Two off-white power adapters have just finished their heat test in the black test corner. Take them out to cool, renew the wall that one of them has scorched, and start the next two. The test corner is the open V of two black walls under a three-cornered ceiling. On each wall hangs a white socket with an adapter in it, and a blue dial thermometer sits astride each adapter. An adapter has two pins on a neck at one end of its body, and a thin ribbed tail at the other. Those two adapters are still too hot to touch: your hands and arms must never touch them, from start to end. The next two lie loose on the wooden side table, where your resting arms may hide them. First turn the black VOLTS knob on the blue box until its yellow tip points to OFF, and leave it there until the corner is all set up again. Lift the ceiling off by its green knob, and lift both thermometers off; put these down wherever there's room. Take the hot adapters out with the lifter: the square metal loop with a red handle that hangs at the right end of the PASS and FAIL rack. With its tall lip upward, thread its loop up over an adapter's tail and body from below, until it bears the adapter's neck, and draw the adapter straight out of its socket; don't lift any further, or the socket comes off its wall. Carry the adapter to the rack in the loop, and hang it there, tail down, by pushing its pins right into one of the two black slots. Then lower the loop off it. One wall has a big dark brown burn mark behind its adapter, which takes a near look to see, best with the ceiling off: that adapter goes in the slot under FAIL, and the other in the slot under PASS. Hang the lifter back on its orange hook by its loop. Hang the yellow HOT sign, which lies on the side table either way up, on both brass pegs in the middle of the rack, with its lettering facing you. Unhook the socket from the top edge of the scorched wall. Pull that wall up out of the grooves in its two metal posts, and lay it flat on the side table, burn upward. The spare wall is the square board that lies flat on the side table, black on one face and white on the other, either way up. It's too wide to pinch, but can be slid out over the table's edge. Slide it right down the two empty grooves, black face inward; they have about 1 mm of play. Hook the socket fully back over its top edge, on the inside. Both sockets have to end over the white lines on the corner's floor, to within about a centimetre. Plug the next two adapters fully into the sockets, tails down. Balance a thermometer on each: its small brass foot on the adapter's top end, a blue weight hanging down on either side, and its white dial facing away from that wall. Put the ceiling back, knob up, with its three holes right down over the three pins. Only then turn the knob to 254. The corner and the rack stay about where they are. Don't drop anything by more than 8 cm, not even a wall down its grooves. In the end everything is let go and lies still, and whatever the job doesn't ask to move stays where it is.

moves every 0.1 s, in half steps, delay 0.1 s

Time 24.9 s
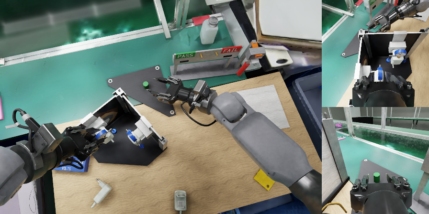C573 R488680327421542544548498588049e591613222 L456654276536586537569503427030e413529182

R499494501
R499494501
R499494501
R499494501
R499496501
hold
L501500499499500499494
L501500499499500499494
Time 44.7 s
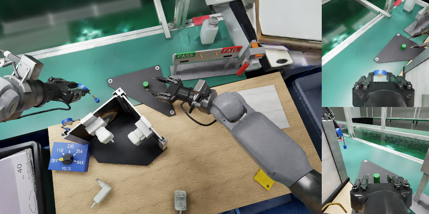C573 R488679327421542544548499588049e591613222 L436661316528586542584498446034e415540211

L516546497
L509540498
L506540497
L504538496
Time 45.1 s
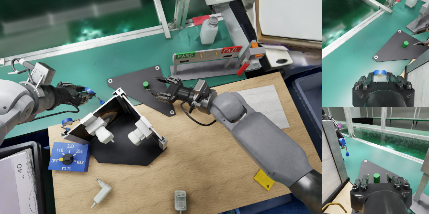C573 R488679327421542544548499588049e591613222 L438670316529586542585498447034e412545215

L504534496
L503518497
L503508497
L503502497
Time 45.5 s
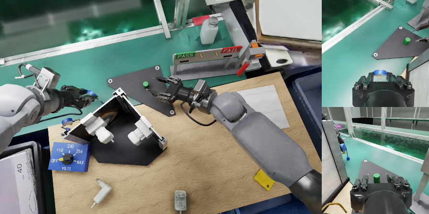C573 R488679327421542544548499588049e591613222 L438675316529586542585497447034e412548218

L503502497
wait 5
R526492482499504499500 L501502499499500501518
R551486464499506499500 L501502499499500501518
R578478446497506497500 L500500500500500500514
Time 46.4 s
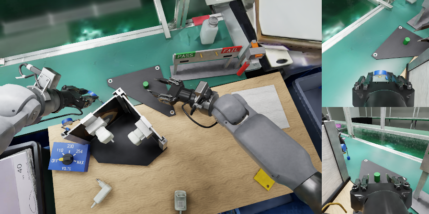C573 R491678325422542546550499587049e596611220 L438675316529586541585498447043e412548218

R584478435497506497500
R584474429497506497500 L492472488
R585478426496508498500 L486444475
R583474428497508497500 L491420478504504499500
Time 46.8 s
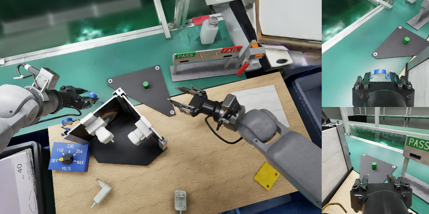C573 R510673314426545550555499583049e614604208 L437672314528587541585498447052e411546215

R584476429497506497500e569464419 L501412483509508498500
R584472429499506499500 L515400492513510496500e475474431
R589476431497508497500 L524390497516514497500e473480428
R586476431496508498500 L537386502519516494500
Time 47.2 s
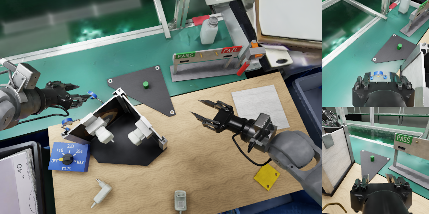C573 R529668301430547553560500580049e628598190 L438654312531583546581501442052e409539203

R584474432497508497500 L538390503520516495500
R587476432497508497500 L556412506517512495500
R586474434499506499500 L573432509516510494500e491498475
R588474434497508497500 L598460514515508492500e490506498
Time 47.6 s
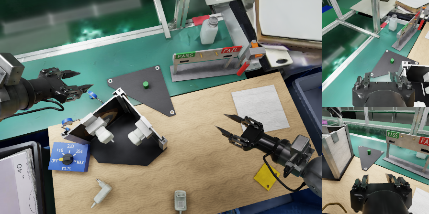C573 R548663287434549557565500576049e638595169 L447634313539576553575507435052e407536194

R590474435497510497500 L611478516513506494500
R587472435499508499500 L621502512507504493500
R588474437499508499500 L618516515507502493500
R587474441499508499500 L615530514506502495500e517516558
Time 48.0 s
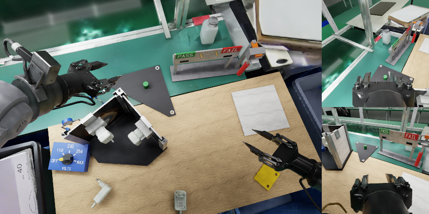C573 R568659274439552560570500572049e642596146 L469630317544568559574509434052e408537197

R581474443499508499500 L616536512503500494500e522520563
R563480457499508499500 L617538513502500493500
R547482468 L616542512503500494500
R521488484 L613544514503498494500
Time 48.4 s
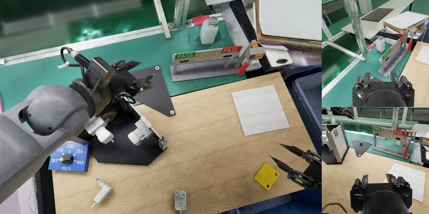C573 R583655263442554562573501568049e641601129 L492636321546564562575509435052e415540210

R509494498 L611544513500498494500
L610542517502498496500e556532571
L608538521502498496500e556540571
L612540520500498494500
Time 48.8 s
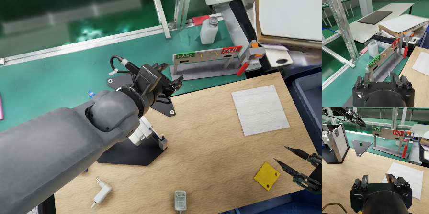C573 R585654262443553562574500568049e641602126 L514644325546561564577508437052e428544224

L614540521500498494500
L611540521500498494500
L608540521500498494500
L608540524500498494500e562564554
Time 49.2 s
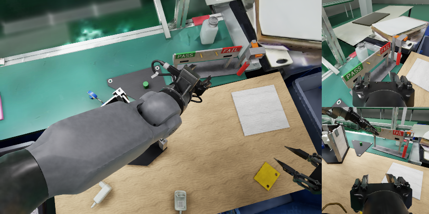C573 R585654262443553562574500568049e641602126 L536653329548559565578505438052e443552236

L608540524500498494500e557574551
L606540522497498494500
L608538521496498496500
L587528521e548570529
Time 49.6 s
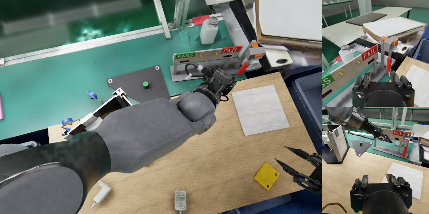C573 R585654262443553562574500568049e641602126 L558661332549558565579502439052e456565245

L566522519499498496500e527568527
L543516515497498494500
L531512510
L517504507e504524507
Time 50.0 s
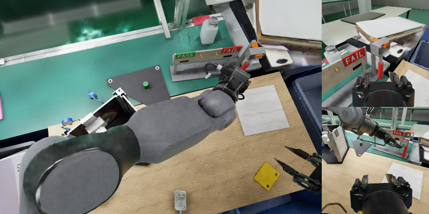C573 R585654262443553562574500568049e641602126 L570666335550558565580499440052e463575249

L506500503e494518505
hold
L498498504
hold
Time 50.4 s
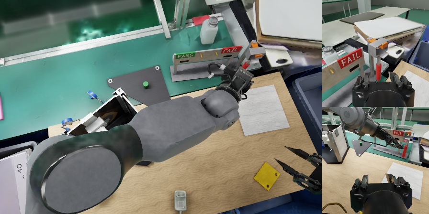C573 R585654262443553562574500568049e641602126 L572666335550558565580499440052e464578250

hold
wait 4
L513518518500496497494
L524534535499494496494
L526538535500496497488
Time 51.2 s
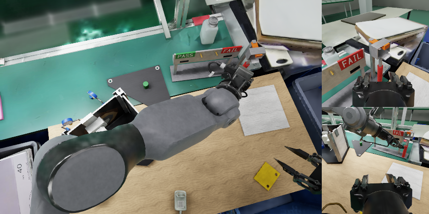C573 R585654262443553562574500568049e641602126 L573668338549557566581499441049e465581251

L524528532500498497489e515562511
L520518522499500499492e504556510
L512514516
L507504510
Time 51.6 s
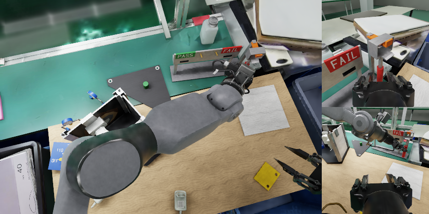C573 R585654262443553562574500568049e641602126 L577673344548557566582498442036e469591252

L507500502
L507500496
L504500496
L504500496
L504500496
L504500496
L506500495
L504500496
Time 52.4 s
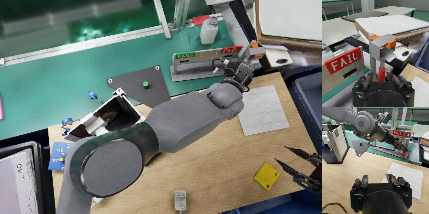C573 R585654262443553562574500568049e641602126 L577674345548557567582498443036e470592252

L503500497
hold
L503500497
hold
L501500499501500499464
L501500499501500499464
L499502499500500500476
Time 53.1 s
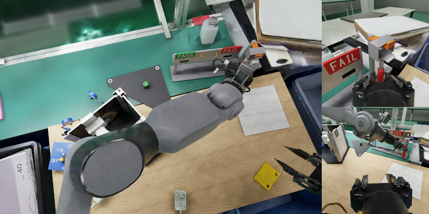C573 R585654262443553562574500568049e641602126 L578673345549556567582497442021e470592252

L497502500499500501483
L497502500499500501483
L499502501500500500483
hold
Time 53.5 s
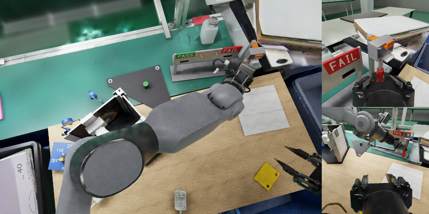C573 R585654262443553562574500568049e641602126 L578673345549556567581497442018e470592252

hold
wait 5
R502508509507508505487 L497492500
R505514517514514509487 L497484500
R503528516515516514491 L499480501
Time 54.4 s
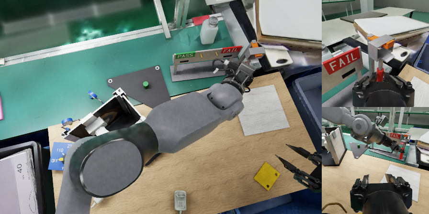C573 R586653264444549567576498565042e641602125 L578673345549556566581497442018e469592253

R505530520519520518500 L501476501e487508504
R505534520520522519500 L507480475e477508504
R506538519519522518500 L510488448
R505536520519520518500 L516490440
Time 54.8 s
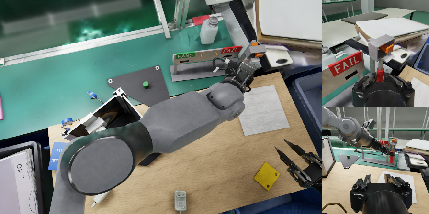C573 R588657270451530582586499552037e641602125 L577670342549556567582498443018e466592253

R502534520519520518500 L512480451
R505532514512516513500 L505464466e474498502
R504528510509512510500 L506456465499500499490e470500503
R507518510508508506500 L510466467490504492490
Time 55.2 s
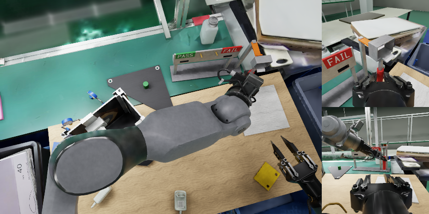C573 R589661274460513591591502540037e642601133 L579667333549557566581497442018e463591253

R501520504504506504500 L510480469488508489490
R504510504 L507484466482512486490
R497510500 L511486455478516485490
R501506499 L511484455477518480490e450520502
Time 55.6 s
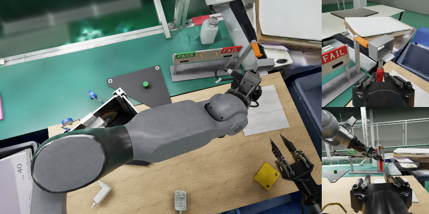C573 R589663275463509592593504537037e643602138 L581664325558560556576485437018e456591253

R501506499 L511486452473518479490e452526500
R501504499 L510492451471516480490
R500504500 L511488452474516480490
R499504499 L511486452473518479490
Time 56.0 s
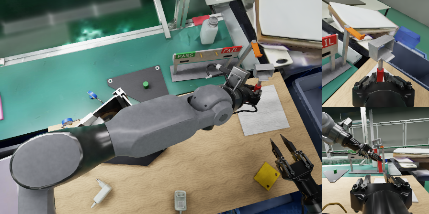C573 R589663275463509592593504537037e643602138 L583663315572560535564462433018e447595254

R499504499 L508488458473518479490
R500504500 L508488461474516480490
R500504500 L508488458474516480490
R499504499 L509488459474516480490
